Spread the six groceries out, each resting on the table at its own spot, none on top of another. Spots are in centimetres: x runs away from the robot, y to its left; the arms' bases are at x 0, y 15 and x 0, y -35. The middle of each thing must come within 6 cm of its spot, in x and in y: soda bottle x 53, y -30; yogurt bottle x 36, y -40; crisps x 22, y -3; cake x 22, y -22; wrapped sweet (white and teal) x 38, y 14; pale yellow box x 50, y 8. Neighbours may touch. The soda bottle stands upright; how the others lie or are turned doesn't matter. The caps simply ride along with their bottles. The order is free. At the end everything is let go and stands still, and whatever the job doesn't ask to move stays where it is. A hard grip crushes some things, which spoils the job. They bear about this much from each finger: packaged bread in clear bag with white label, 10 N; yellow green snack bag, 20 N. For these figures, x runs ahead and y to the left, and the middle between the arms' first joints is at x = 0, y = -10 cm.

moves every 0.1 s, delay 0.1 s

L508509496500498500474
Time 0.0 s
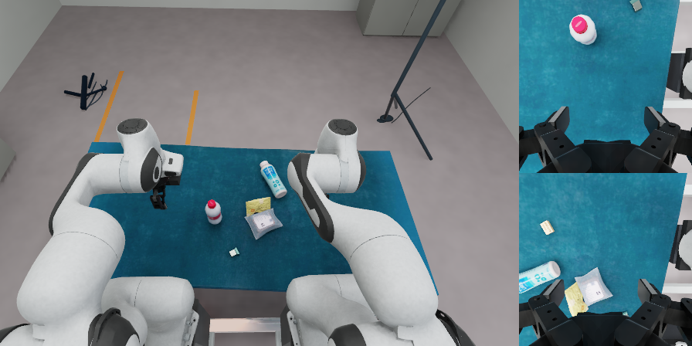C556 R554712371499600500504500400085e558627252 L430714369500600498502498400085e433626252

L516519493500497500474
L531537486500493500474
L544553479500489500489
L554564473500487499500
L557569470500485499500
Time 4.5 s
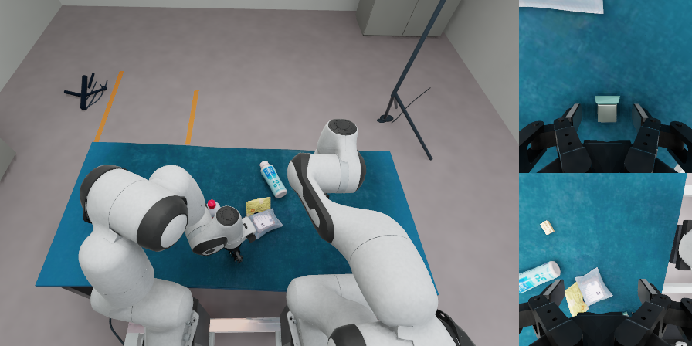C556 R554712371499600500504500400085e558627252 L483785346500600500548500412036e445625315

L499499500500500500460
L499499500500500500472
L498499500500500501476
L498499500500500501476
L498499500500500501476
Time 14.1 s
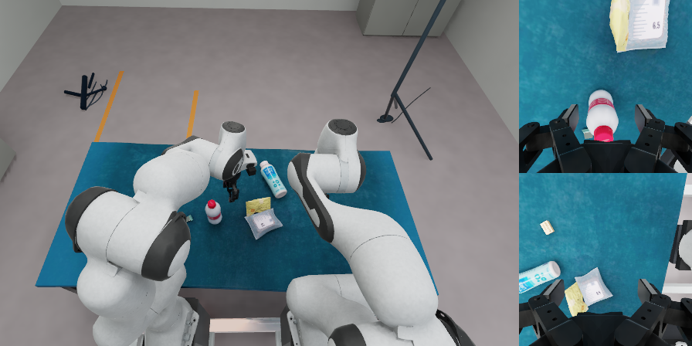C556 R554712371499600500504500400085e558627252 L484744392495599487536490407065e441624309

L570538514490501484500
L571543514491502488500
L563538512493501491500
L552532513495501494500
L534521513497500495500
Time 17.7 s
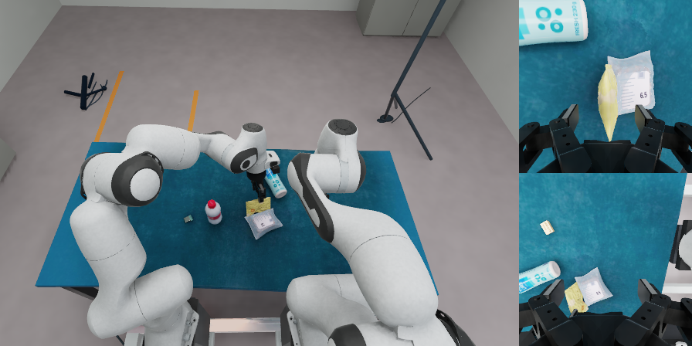C556 R554712371499600500504500400085e558627252 L507761395508598479534478409065e427639340

L502549486
L505546489
L509541492
L510529497498500498500
L509519500498500498500
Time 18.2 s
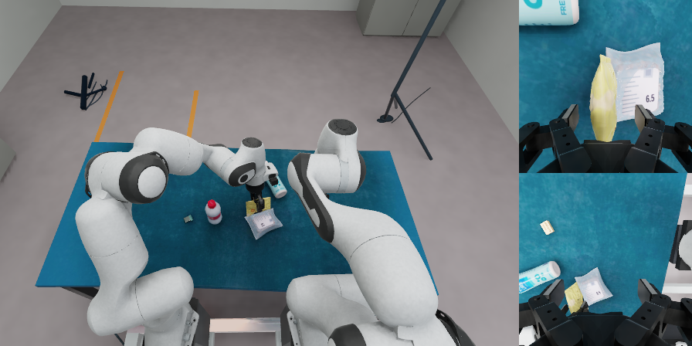C556 R554712371499600500504500400085e558627252 L506773390506598480535479409065e429641342

L508513503
L507510504
L507509505
L507509505
L507508504
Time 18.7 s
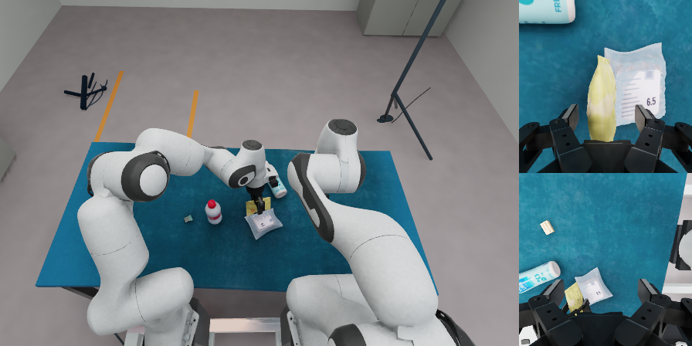C556 R554712371499600500504500400085e558627252 L507774391507598480535479409065e428643344

L507507503
L505505503
L503502502
hold
L499497500
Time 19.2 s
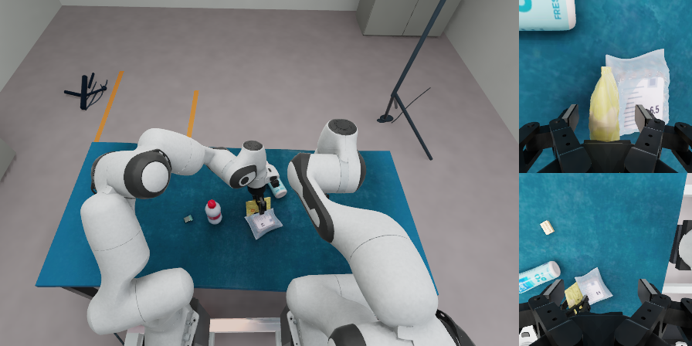C556 R554712371499600500504500400085e558627252 L509777391509597478535477409065e428645346

L498496500
L498497499
L497497499
L497497499
L497497499
L497497499
L497497499
L497497499
L497497498
L498498498
L499499497
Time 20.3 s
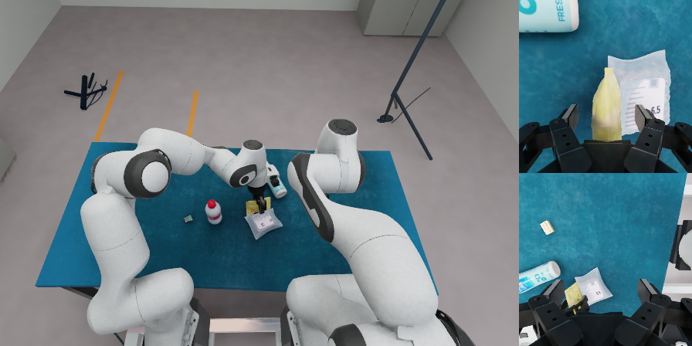C556 R554712371499600500504500400085e558627252 L508776392508597479535478409065e428645346

L499500497
L499501497
L499501498
hold
hold
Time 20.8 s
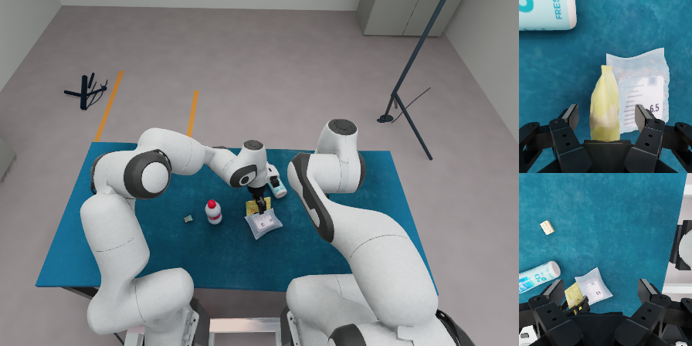C556 R554712371499600500504500400085e558627252 L508776391507597479534478409065e428644346

hold
hold
L500500500500499499463
L500500500500499499463
L500500500500499499463
L500500500500499499478
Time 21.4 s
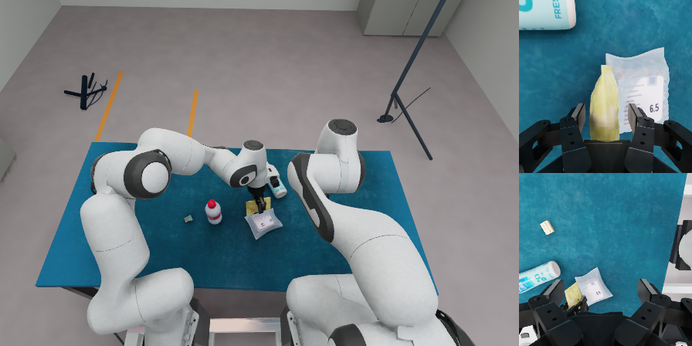C556 R554712371499600500504500400085e558627252 L508776391507597479535478409034e428644346

L500500500500500499494
hold
hold
hold
hold
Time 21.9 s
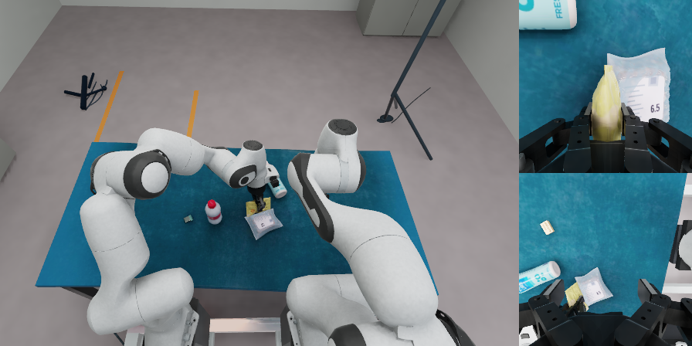C556 R554712371499600500504500400085e558627252 L508776391508597479535478409028e428644345

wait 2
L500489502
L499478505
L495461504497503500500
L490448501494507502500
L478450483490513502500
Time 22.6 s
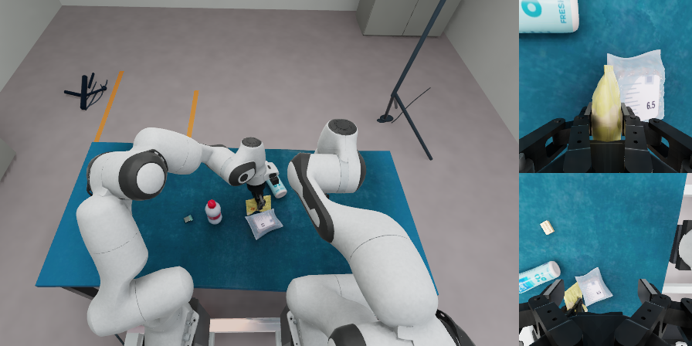C556 R554712371499600500504500400085e558627252 L506767391508597476532475409028e426641341

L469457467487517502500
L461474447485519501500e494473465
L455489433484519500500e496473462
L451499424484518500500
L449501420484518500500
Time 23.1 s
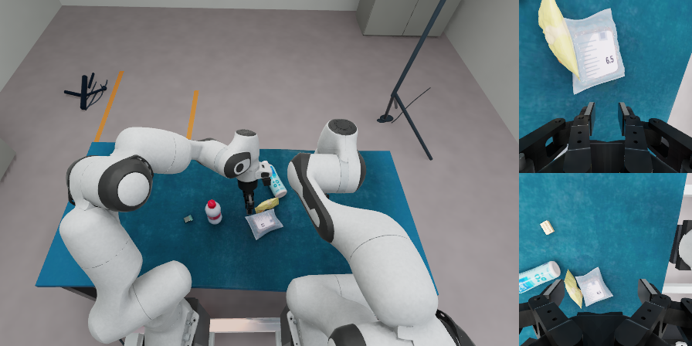C556 R554712371499600500504500400085e558627252 L493759371500590457512457411028e422633331

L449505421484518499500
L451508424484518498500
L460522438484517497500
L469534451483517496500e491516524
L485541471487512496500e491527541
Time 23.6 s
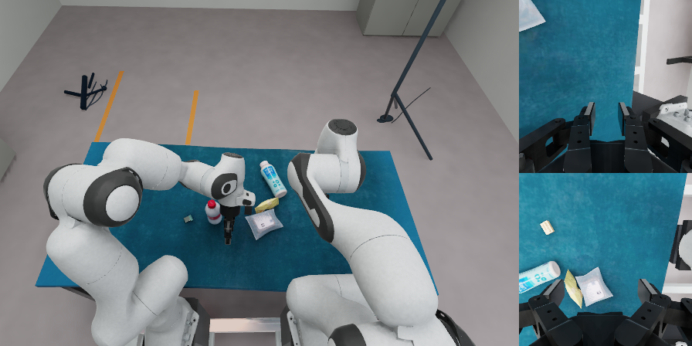C556 R554712371499600500504500400085e558627252 L476765346492581442496441419028e420630325

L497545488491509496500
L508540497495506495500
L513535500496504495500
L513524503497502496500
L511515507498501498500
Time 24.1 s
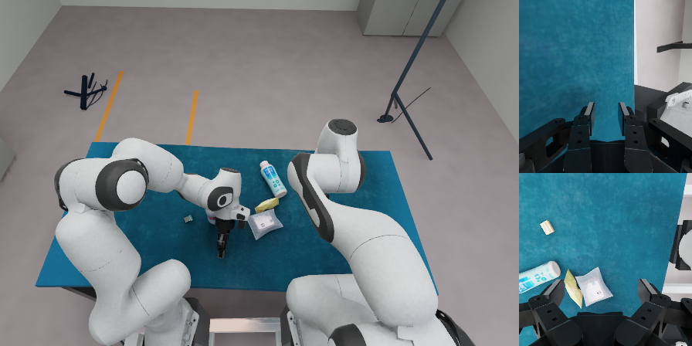C556 R554712371499600500504500400085e558627252 L473777341490577437489436424028e419635333

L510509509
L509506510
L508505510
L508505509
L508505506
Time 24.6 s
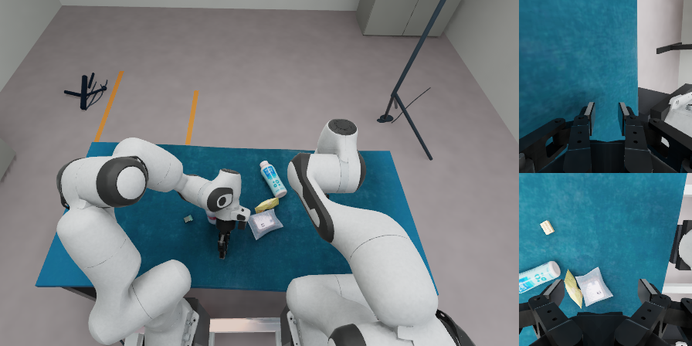C556 R554712371499600500504500400085e558627252 L474778342490578438488437423028e418637337

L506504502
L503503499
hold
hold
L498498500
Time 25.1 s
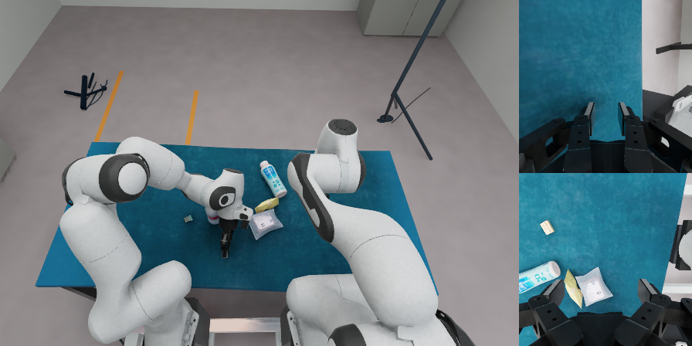C556 R554712371499600500504500400085e558627252 L476780343490576436488435425028e417640340

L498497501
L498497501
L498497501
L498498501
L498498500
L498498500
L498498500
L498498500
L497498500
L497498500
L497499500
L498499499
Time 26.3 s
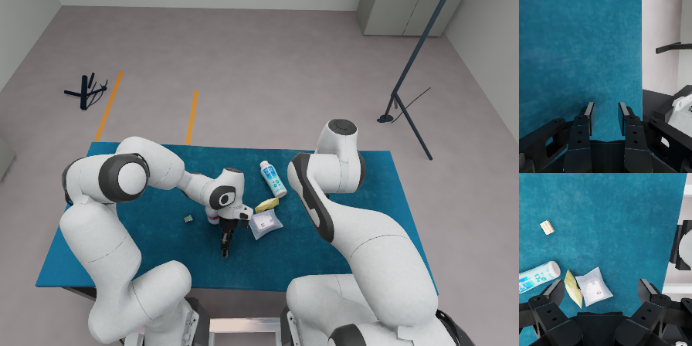C556 R554712371499600500504500400085e558627252 L476779343490577437488436424028e417640340

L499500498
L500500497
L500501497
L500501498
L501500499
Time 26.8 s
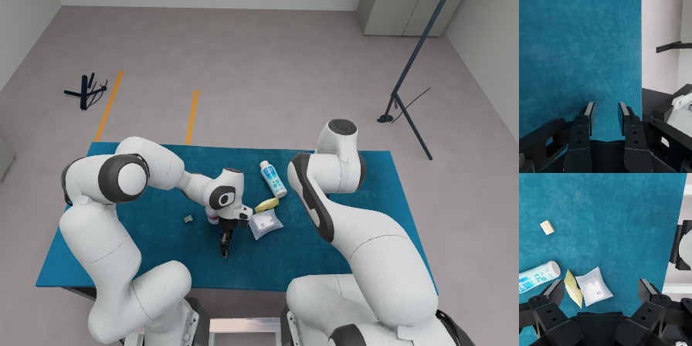C556 R554712371499600500504500400085e558627252 L475779343489577437488436424028e417640339

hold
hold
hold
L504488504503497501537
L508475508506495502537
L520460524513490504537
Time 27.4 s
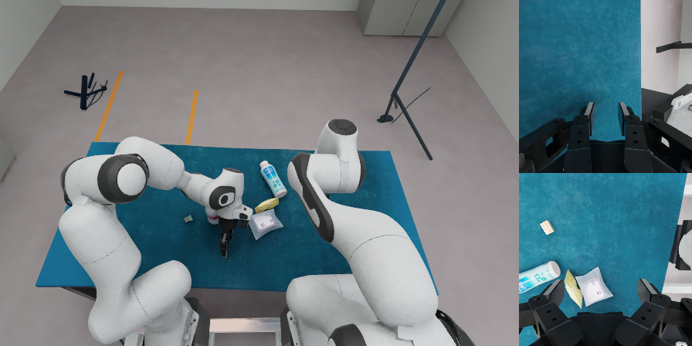C556 R554712371499600500504500400085e558627252 L477776344491578438490438423046e419636335

L530449538518486506525
L538448552522484508512
L544449561523483508500
L552457568523481507500
L558463571523479504500e533492488
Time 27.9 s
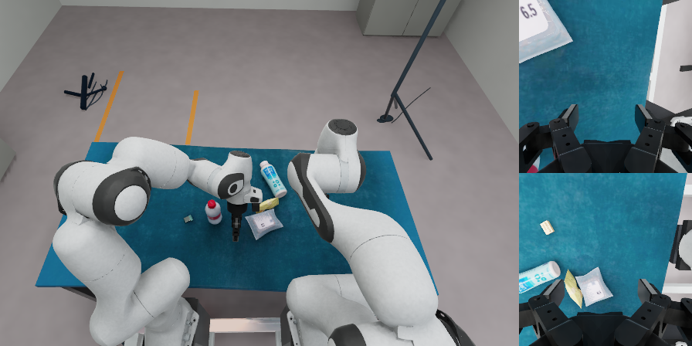C556 R554712371499600500504500400085e558627252 L491760364494592461511461408065e427628324

L564474572522477501500e525504509
L567484572521477499500
L561497567518479499500
L555508563516481499500
L544520546511484497500
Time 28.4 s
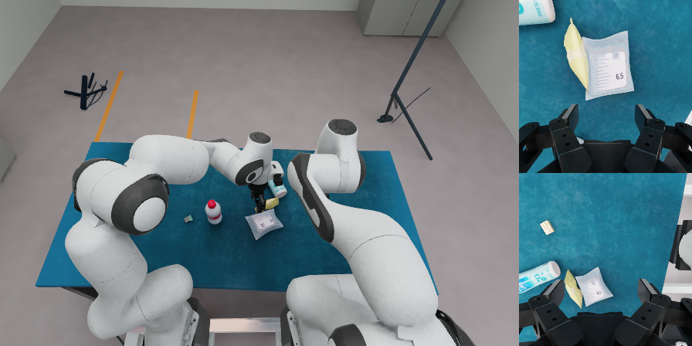C556 R554712371499600500504500400085e558627252 L510752388499599490535491407065e436628325

L535531532507487496500
L523530518502491496500
L515524511499495497500
L511516508498497498500
L509510509
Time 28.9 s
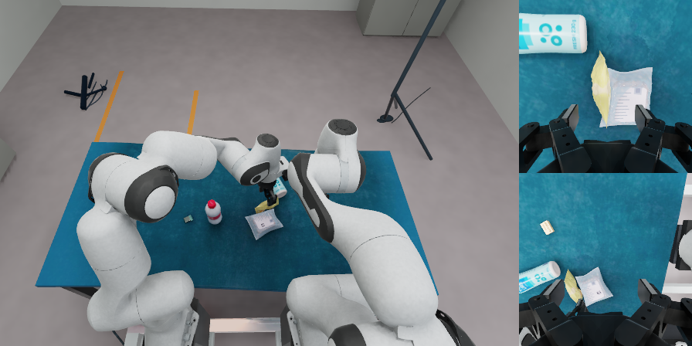C556 R554712371499600500504500400085e558627252 L515758393503600494542493410065e438632331

L509508508
L509509507
L509509505
L507509503
L505507501
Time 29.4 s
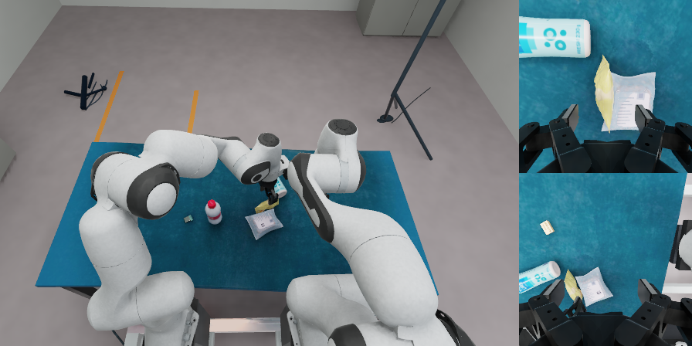C556 R554712371499600500504500400085e558627252 L517759395503600494544494410065e438634333

L501503500
hold
L498496500
L497495500
L497496499
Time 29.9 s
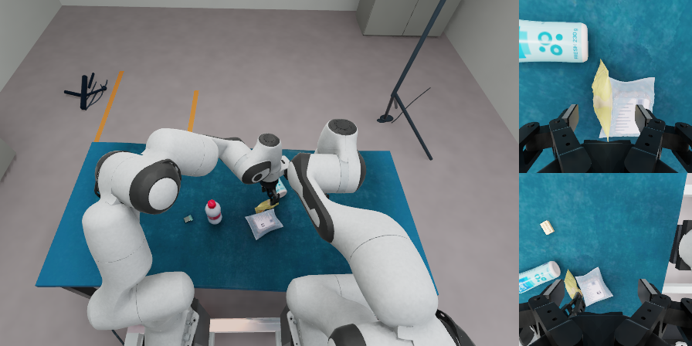C556 R554712371499600500504500400085e558627252 L518761395504600493544492411065e437636336

L497496498
L496496498
L497496498
L497496498
L497497498
L498498498
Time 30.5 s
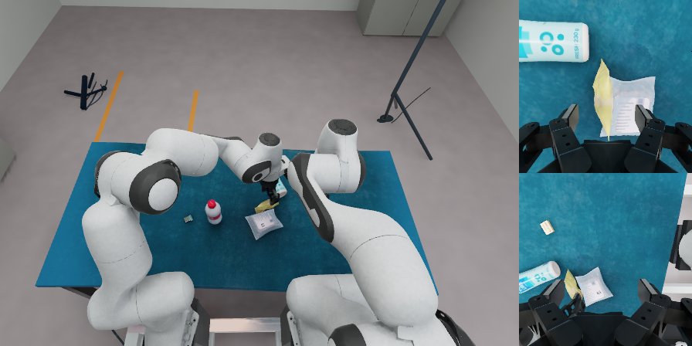C556 R554712371499600500504500400085e558627252 L518760395503600493544493410065e438635335

L498500498
L498501498
L498502498
L499502498
hold
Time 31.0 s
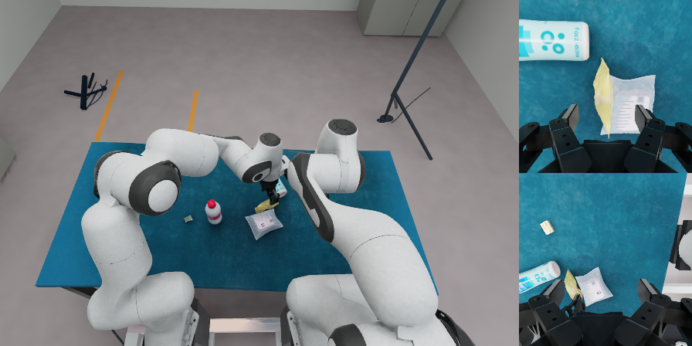C556 R554712371499600500504500400085e558627252 L517760395503600493543493410065e438635335

hold
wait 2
L501513501500498500500
L502526501500496500500
L503541501500496500500
L507552500
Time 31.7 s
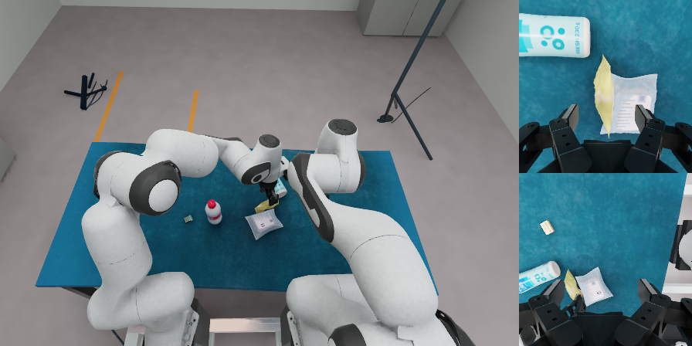C556 R554712371499600500504500400085e558627252 L516763395502600495546495411065e438636336

L511552498
L513547498498500498500
L512534499
L510522502
L509513505
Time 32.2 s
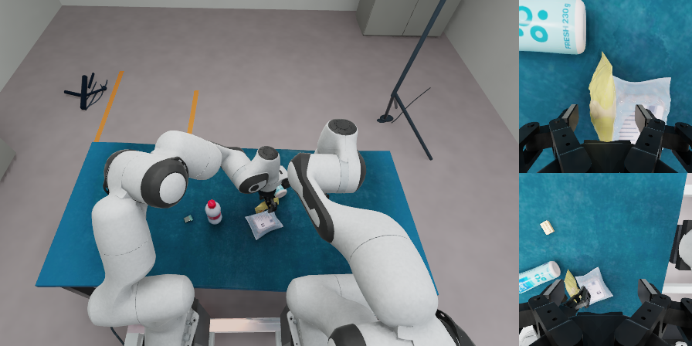C556 R554712371499600500504500400085e558627252 L516775393503600494547493412065e440640341

L509509506
L509508506
L509508505
L507508504
L505507502
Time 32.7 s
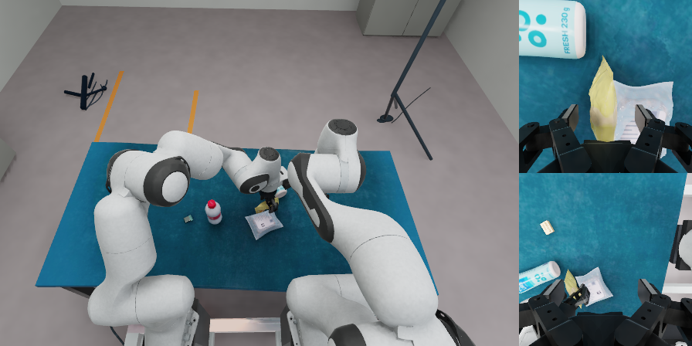C556 R554712371499600500504500400085e558627252 L518776394503600494547494412065e440642343

L502504501
hold
L499498500
L498496500
L498496500
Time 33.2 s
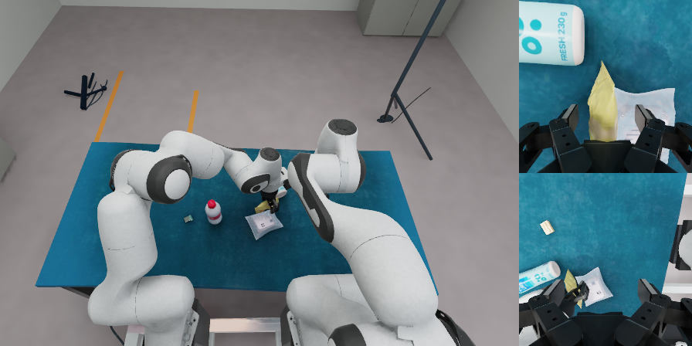C556 R554712371499600500504500400085e558627252 L519778395504600493547493412065e441644345

L498496499
L498497499
L498497499
L498497499
L498497499
L498497499
L498497499
L498498498
L498499497
L498500497
L497500497
L498500497
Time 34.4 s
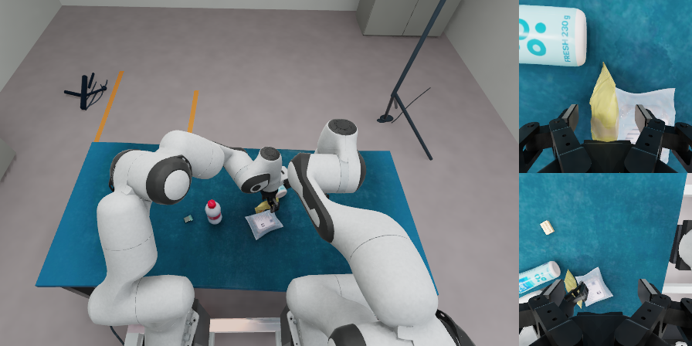C556 R554712371499600500504500400085e558627252 L519777395503600494547493412065e441643344

L498500498
hold
hold
hold
hold
L500500501500500500462
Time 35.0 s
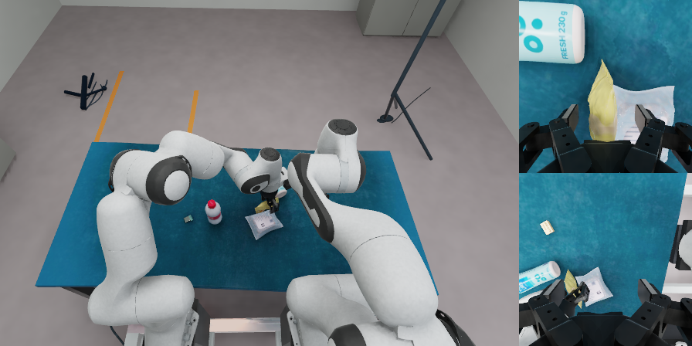C556 R554712371499600500504500400085e558627252 L518777394503600494546493412065e441643344

L500500500500500500462
L500500500500500500462
L500500500500500499477
L500500500500500499493
hold
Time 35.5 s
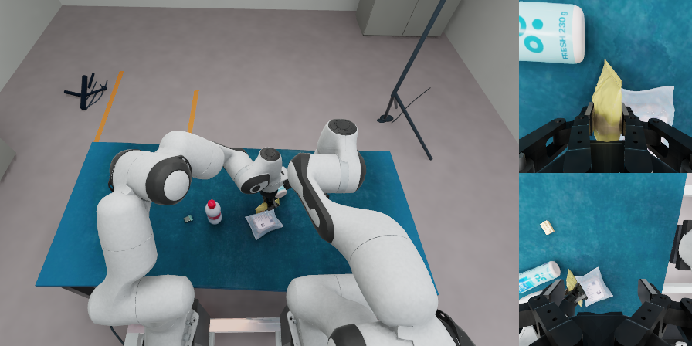C556 R554712371499600500504500400085e558627252 L518777394503600494546493412027e441643344

hold
hold
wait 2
L501488501
L500477502
L495457499496503500500
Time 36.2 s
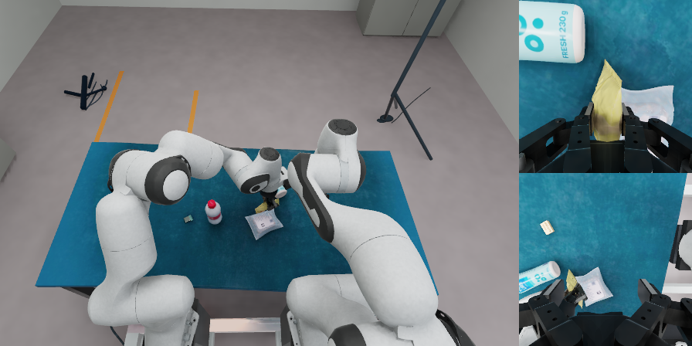C556 R554712371499600500504500400085e558627252 L519774394504600494546493412027e438641341

L488442493492506501500
L472441474486511501500
L459446459483515500500
L447463442480517499500
L440479432479517498500e493465443
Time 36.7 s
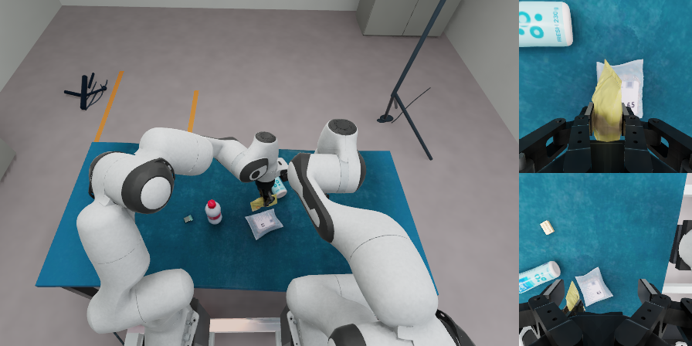C556 R554712371499600500504500400085e558627252 L508756383502597475533476409027e433632331

L437495427479517497500e501471446
L438505426480517496500
L441515428481516495500
L445521431482515494500
L452531438481514493500
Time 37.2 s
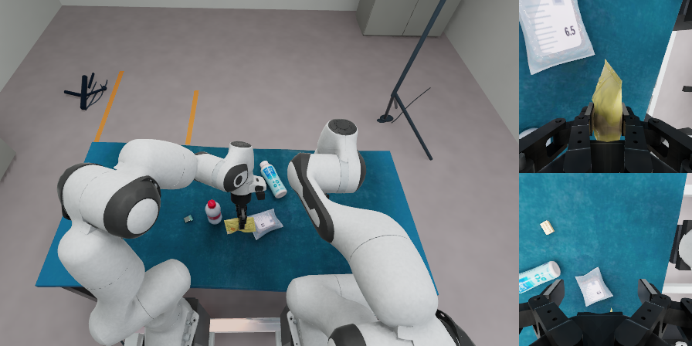C556 R554712371499600500504500400085e558627252 L486760358498588453514454412027e430626320

L460537444480514491500
L477541461482511491500e468527549
L492545477485509490500e465538564
L508541490489505490500
L516536496492502491500
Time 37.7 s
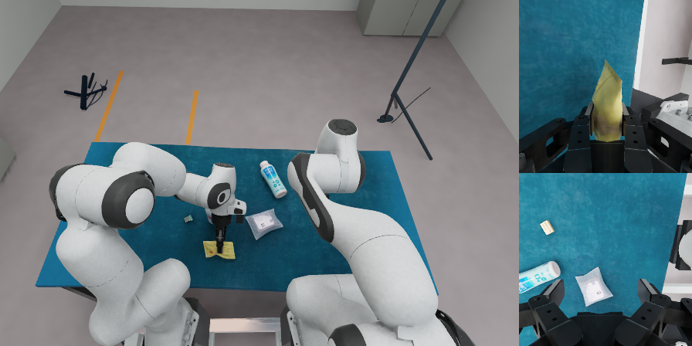C556 R554712371499600500504500400085e558627252 L471774343494580440501440420027e426628324

L518524500494501494500
L515514506496500496500
L513507509498500498500
L511504510
L510504509
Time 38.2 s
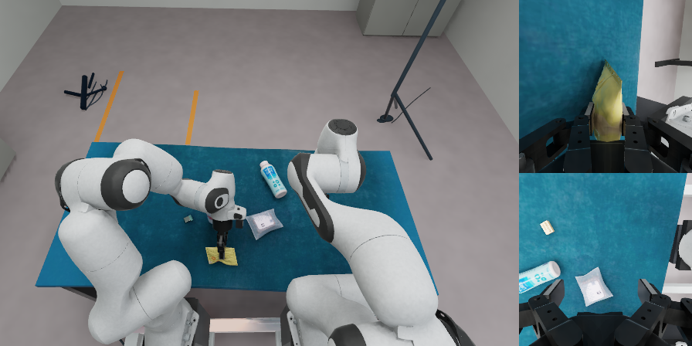C556 R554712371499600500504500400085e558627252 L473779341497577437498436423027e421635334

L509504508
L509504506
L507503503
L504502501
hold
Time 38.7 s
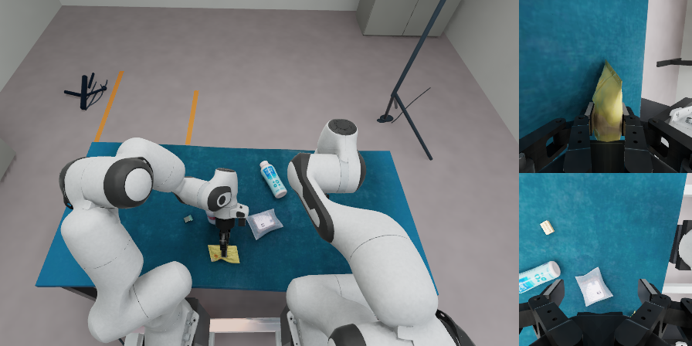C556 R554712371499600500504500400085e558627252 L475779343497577436497436423027e421636335

hold
hold
hold
hold
hold
R496508509500493500500 L499499499500500500528
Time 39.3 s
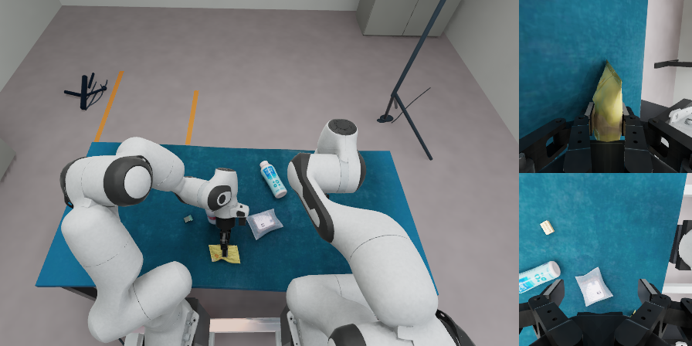C556 R554712371499600500504500400085e559627254 L476780343498576435497435424027e420637336

R492517517500486500500 L499499499500500500528
R485531532500473500500 L499499499500500500528
R480543544500462499500 L499499499500500500516
R477552553499455499500
R477556558498451498500
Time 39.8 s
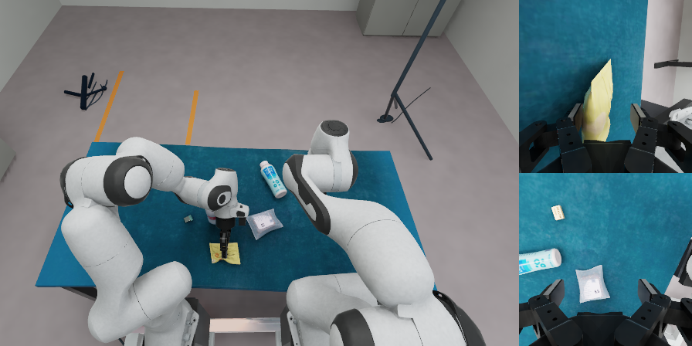C556 R548722380498600502542503409085e560623267 L476780343498576435497435424055e420637336

R477556561498450498500 L499489506
R478554564499450498500 L499479514
R478553565499449498500 L500458522502500500500
R478552565499449498500 L500439529505500500500
R477552565499449498500 L494429526512500500500
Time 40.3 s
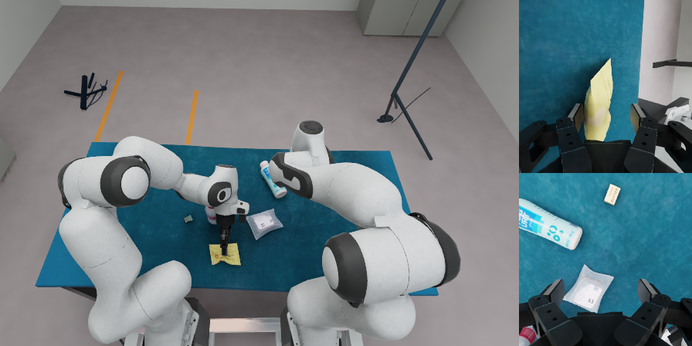C556 R540739397498600501585502448085e558620293 L477773347499576435498435424055e423634330

R476553565500450498500 L487431520516501500500
R482539550500465499500 L480448510516502503500
R481539549500466500500 L455461506519503507500
R486525535500477501500 L455478502517503508500
R481529541500470502500 L443474508520502506500
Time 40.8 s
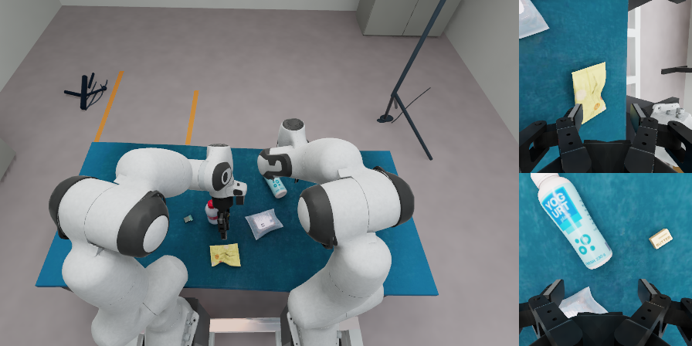C556 R534755413501600499600499496085e550625318 L473754353502584445497445416055e441622303

R479532543500468502500 L434470513521502503500e566514407
R477537547501464502500 L427467516521501500500e545515422
R479537545501470502500 L424468517520501498500
R483535540500477502500 L424472515520501496500
R489524530500486501500 L424475516521501497500
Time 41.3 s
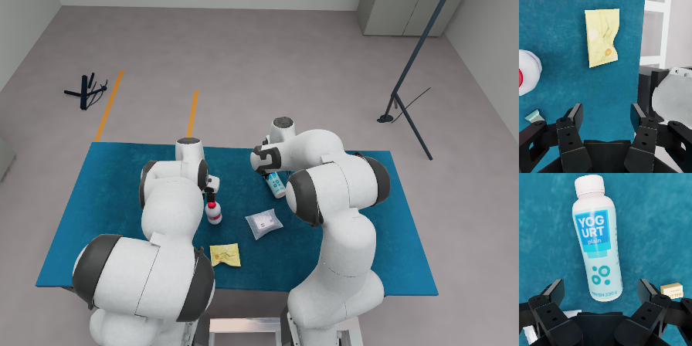C556 R526766425501600499593499536085e546632331 L442743360499594466498466406055e460624279

R494513522501492501500 L422477517522502498500
R497505515501496501500 L420476517522502499500
R498501510 L418475517521503500500
R499500508 L425476515519503501500
R499500507 L433477513517503502500
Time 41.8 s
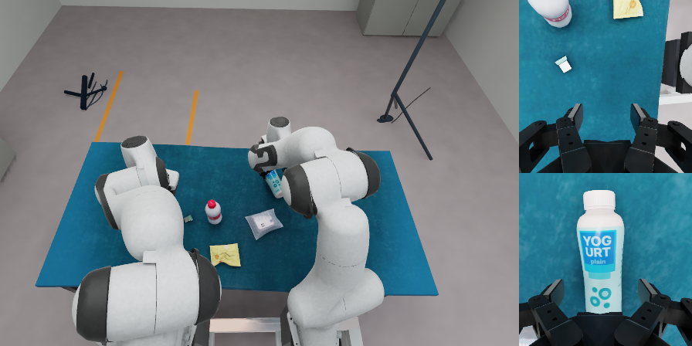C556 R525768428501600499592499540085e545635336 L415736366502599487499487401055e462625275

R499501507 L449481510514503502500e497500495
R499502505 L462484508511503502500e496499496
R499503503 L479489506507503501500
R499503502 L490493504505504501500
R499502501 L496495504503504501500
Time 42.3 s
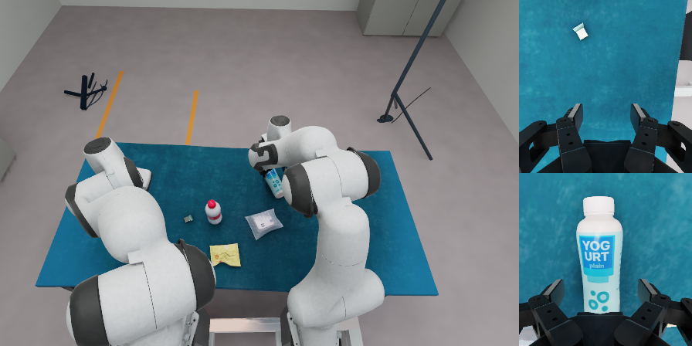C556 R525768429501600499591500541085e546636337 L401732367501600497500497400055e460624275

L498496504503504501500
L498496504503504501500
L498496504503504501500
L499496503502503501500
L500497501
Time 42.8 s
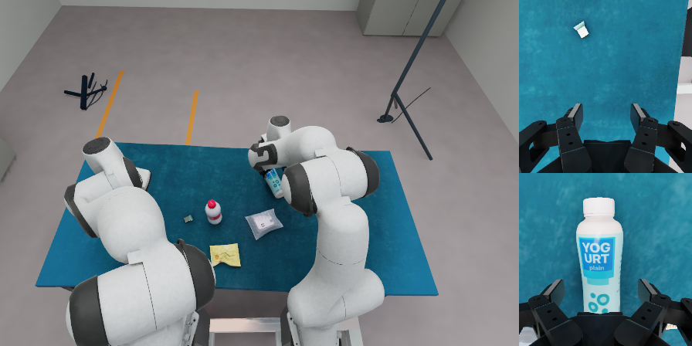C556 R525769430501600500591500541085e545636337 L400732368500600499497499400055e460624275

L501497500
L501497500
L502498500
L502498500
L502498500
